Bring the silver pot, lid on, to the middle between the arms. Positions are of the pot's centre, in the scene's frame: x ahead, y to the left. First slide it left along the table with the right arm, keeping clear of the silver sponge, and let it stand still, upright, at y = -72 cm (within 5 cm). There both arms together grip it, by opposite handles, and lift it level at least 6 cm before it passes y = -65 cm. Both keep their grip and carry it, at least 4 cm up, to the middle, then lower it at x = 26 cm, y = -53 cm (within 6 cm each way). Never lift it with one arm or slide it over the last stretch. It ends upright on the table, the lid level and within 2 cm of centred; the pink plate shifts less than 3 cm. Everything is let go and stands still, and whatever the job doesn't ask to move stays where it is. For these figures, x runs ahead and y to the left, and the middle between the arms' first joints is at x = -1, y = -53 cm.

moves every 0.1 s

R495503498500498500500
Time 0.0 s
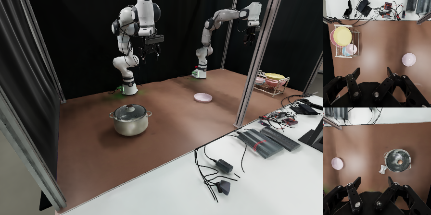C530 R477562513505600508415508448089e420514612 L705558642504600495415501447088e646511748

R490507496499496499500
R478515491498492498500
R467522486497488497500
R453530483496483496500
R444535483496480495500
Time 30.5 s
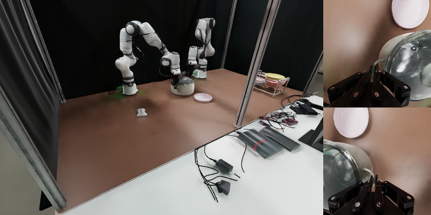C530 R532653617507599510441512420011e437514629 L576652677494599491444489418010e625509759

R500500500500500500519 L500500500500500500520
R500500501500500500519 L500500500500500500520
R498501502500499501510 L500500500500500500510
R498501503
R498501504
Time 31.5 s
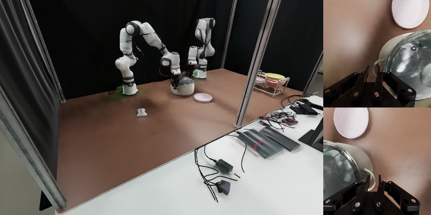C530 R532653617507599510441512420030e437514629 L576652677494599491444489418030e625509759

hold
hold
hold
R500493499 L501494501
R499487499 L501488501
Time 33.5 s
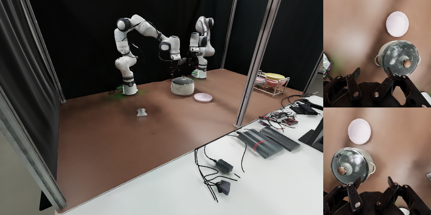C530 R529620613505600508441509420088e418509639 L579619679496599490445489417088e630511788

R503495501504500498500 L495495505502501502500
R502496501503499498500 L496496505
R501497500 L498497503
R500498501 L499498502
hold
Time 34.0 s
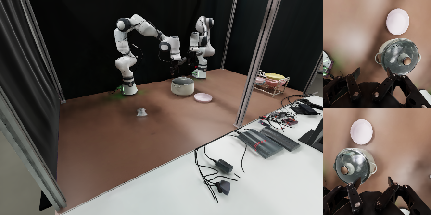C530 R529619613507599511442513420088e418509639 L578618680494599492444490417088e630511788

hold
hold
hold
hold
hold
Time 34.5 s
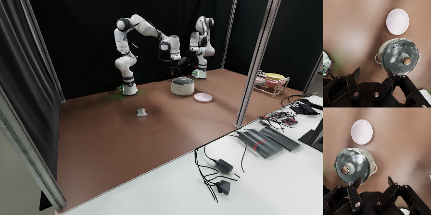C530 R529619613507599511442513420088e417509639 L578617680494599491444490418088e630511788

hold
hold
hold
hold
hold
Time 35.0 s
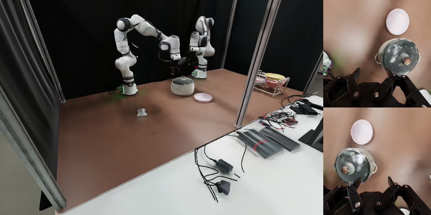C530 R529619613507599511442513420088e417509639 L578617680494599491444490418088e630511788

hold
hold
hold
hold
hold
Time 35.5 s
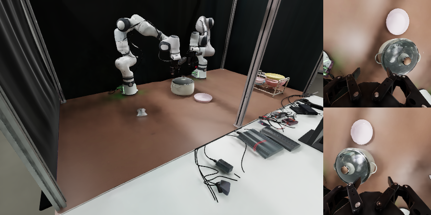C530 R529619613507599511442513420088e417509639 L578617680494599491444490418088e630511788

done
